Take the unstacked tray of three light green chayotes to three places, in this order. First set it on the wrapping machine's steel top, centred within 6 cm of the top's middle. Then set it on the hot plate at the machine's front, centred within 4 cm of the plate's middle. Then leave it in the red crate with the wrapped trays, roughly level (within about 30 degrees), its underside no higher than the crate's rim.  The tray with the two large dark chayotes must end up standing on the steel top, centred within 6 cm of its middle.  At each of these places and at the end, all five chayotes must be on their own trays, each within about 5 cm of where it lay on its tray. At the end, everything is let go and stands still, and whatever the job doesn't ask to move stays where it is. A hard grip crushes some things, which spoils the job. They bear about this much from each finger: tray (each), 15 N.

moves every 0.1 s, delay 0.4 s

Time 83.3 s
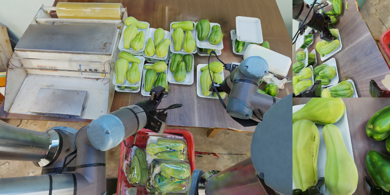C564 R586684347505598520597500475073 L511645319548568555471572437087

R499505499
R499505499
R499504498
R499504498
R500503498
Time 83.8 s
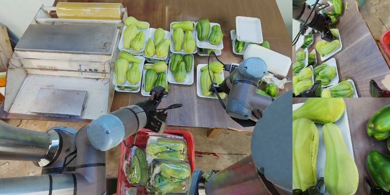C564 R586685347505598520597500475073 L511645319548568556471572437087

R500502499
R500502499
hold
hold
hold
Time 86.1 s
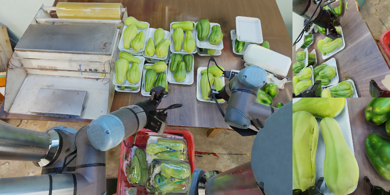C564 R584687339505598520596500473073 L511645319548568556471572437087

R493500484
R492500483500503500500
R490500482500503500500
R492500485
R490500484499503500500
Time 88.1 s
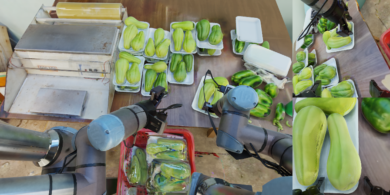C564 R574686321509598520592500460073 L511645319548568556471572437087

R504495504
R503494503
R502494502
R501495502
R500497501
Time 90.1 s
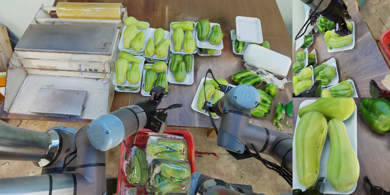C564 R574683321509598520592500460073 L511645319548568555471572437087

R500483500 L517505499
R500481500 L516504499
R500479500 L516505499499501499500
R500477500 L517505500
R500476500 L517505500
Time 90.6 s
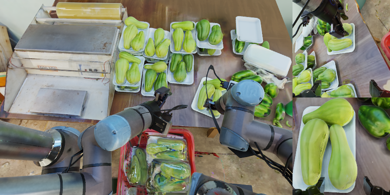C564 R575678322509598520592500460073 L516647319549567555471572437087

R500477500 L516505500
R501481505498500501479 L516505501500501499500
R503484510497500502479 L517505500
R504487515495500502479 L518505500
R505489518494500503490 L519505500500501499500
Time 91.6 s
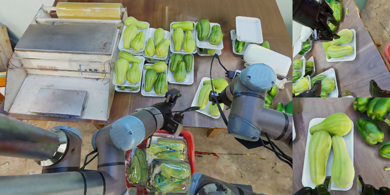C564 R576667326507598516592500460052 L526650319551567554471572437087

R504492520494500503500 L518505500500501499500
R505492521493500503500 L518506500
R504494516495500503500 L515504500
R504494516494500503500 L515505500500501499500
R504493517494500503500 L516505500
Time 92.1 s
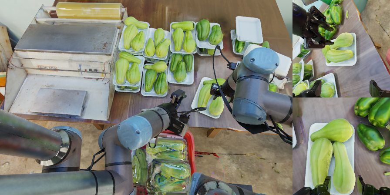C564 R577665331505599511591500459052 L530652318552567553471572437087

R505493518494500503500 L517505500
R505492520493500503500 L519506500499501499500
R505492521493500503500 L519506500
R504494516494500502500 L515505500
R504497517494501502500 L515504500500501499500
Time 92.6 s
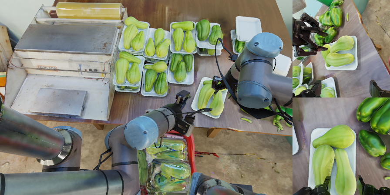C564 R578662337501600504591500459052 L535653318553567552471572437087

R504501517494501503500 L515504500
R504504519494501503500 L516505500
R505506521493500503500 L517505500500501499500
R505507522493500503500 L518506500
R505506519493500503500 L516505500
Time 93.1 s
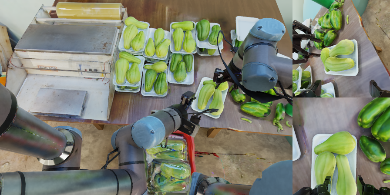C564 R580660342499600497591500459052 L540655318554567551471572437087

R504506519493500503500 L516505500499501499500
R504506520493500503500 L516505500
R504507521493500503500 L517505500
R505507522493500503500 L517506500500501499500
R505507522493500504500 L518506500
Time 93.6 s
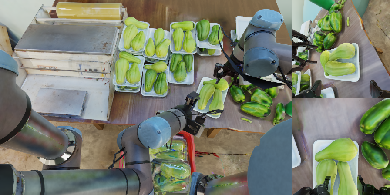C564 R581662348496599490591500459052 L545657318554567551471572437087

R504507519494500503500 L516505500
R504507519493501503500 L516505500500501499500
R505507519493501503500 L516505500
R505507520493501503500 L516505500
R505507520493500503500 L516505500499501499500
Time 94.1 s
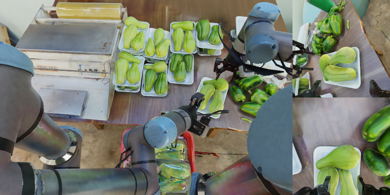C564 R583663354493598484591500458052 L549658318555566550471572437087

R504506519494500503500 L516505500
R504506518494500503500 L515505500
R503505515495500503500 L512504501
R503505513495500502500 L511504501500501499500
R503505512496500502500 L510503501
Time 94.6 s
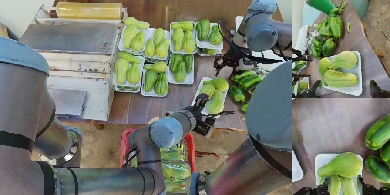C564 R584665360490597477591500458052 L554660318556566550471572437087

R503505511496500502500 L509503501
R503505511496500502500 L509503501
R502504510497500502500 L508502501
R502504509497500501500 L507502501
R502504508497500501500 L507502500
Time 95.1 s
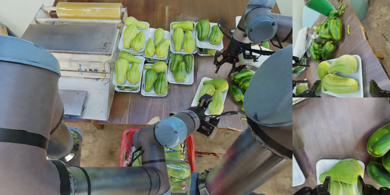C564 R585666365487595473591500458052 L557661318557566549471572437087

R502503507 L506502500
R501503506 L506502500
R501503505498500501500 L506501500
R501503505 L505501500
R501503505498500501500 L505501500
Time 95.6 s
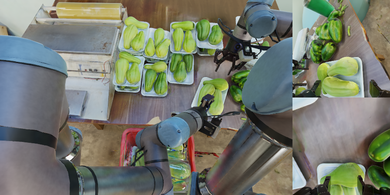C564 R586667368485594469591500458052 L559662318557566549471572437087

R501503504 L504501500
R501503504 L504501500500501500500
R501503504498500501500 L504501501
R501503504 L504501501
R501502504 L504501501
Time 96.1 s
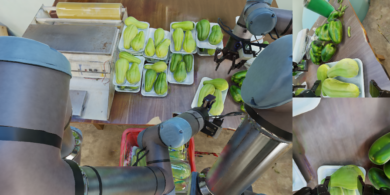C564 R586667369485593468591500458052 L561663318558566548470572437087

R501502503 L503501501
R501502503498500501500 L503501501
R500503503 L503501501
R500503504 L503501501
R500503503 L503500501
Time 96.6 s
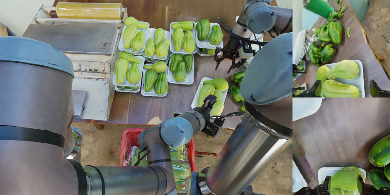C564 R587668371484593467591500458052 L562663318558566548470572437087

R500502502 L502500501
R500502501
hold
hold
hold
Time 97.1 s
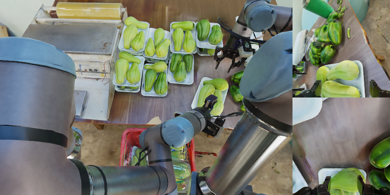C564 R587668372484592465591500458052 L563663318558566548470572437087

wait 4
R500506500 L500506499
R500512499 L500512499
R500517498500501500500 L500517498
R500520498 L499520498500501499500
R500521498 L499521498
R501520498 L499521497
R501519498 L498519498
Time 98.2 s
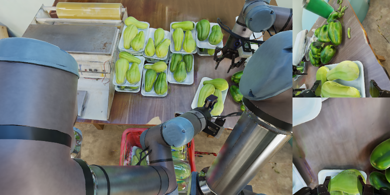C564 R587669372483592465591500458052 L563664318558566548470572437087

R501517498 L498518498
R501513498 L499513498
R501511499 L499512498
R501511499 L499511498
R501510499 L499511499
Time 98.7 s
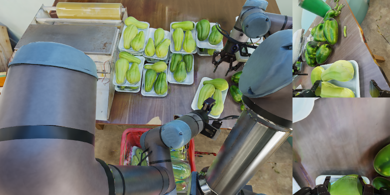C564 R587675371483592465590500457052 L563670318559565548470572438087

R501510499 L499511499
R501510499 L499510499
R501509500 L499510499
R501509500 L499509499
R501508500 L500508499
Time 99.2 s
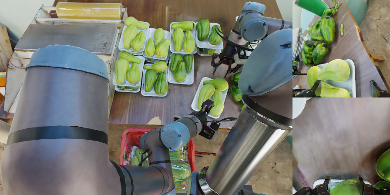C564 R587679371483592465590500457052 L563674318559565548470572438087

R501507500 L500507499
R501506499 L500507499
R501506499 L500506499
R501505499 L500505499
R501505499 L500505499
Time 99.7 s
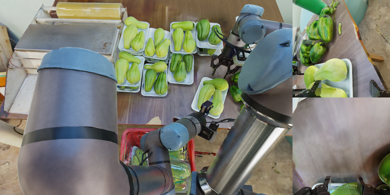C564 R587681371483592465590500457052 L563676318559565548470572438087

R501505500 L500504499
R501505500 L500504499
R501505500 L500504499
R501505500 L500504499
R500505499 L500505499
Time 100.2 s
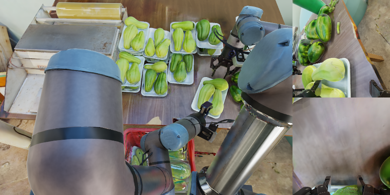C564 R587683371483592465590500457052 L563678318559565548470572438087

R500505499 L500505499
R500505499 L500505499
R501504499 L500504499
R501503500 L500503499
hold
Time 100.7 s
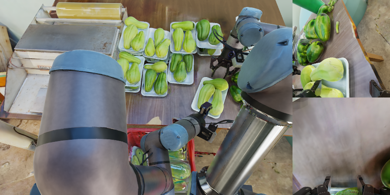C564 R587684371483592465590500457052 L563679318559565548470572438087

hold
hold
hold
hold
R500501500
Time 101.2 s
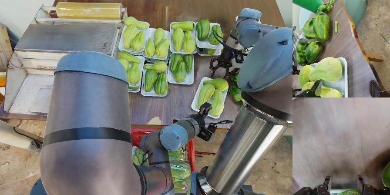C564 R587686371483592465590500457052 L563680317559565547470572438087

R500502500
R500502500
R500503499
R500503499
R499504499
R499504499
R499504499
R499504499
R499504499
R499504500
R499504500
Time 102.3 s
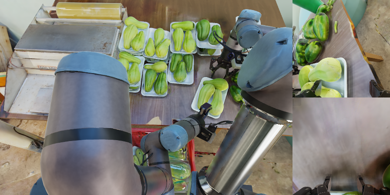C564 R587686371483592465590500457052 L563680317559565547470572438087

R499504500
R499504499
R500500500
hold
R500499500
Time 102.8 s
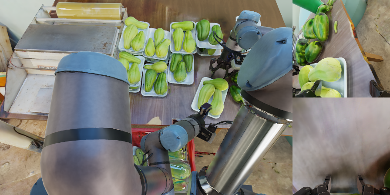C564 R587688371483592465590500457053 L563680317559565547470572438087

R500498499
R499497499
R499497499
R499497500
R500497500
R500497500
R500498500
R497497495
R495497490 L501499501
R493498486
R491499483 L501499502
R490500483 L502500502
R490500482 L502500502
R492500486 L501500502
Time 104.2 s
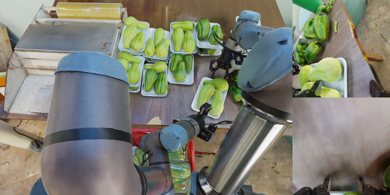C564 R587687370483592465590500457053 L563680317559565547470572438087

R493500487 L501501502
R493500488 L501501502
R494500489
R493500489
R494500489
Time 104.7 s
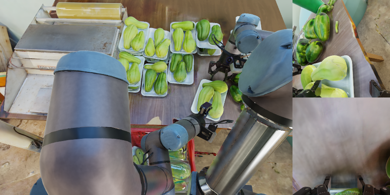C564 R584687365483592465590500457053 L563680318559565547470572438087

R494500489 L501501501
R495500491
R495501492 L500500500
R495502492
R495502492
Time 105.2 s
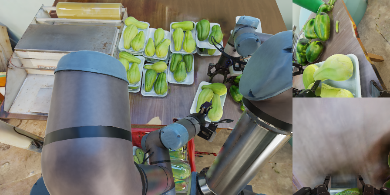C564 R583687362483592465590500457053 L563680318559565547470572438087

R495502493 L499500499
R495502493
R496501494
R497501496 L500499500
R498501497 L501499501
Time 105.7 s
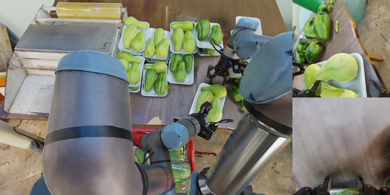C564 R582687359483592465590500457053 L563680318559565547470572438087

R498501498 L502499502
L502499503
L502499504
L502499504
L502500504
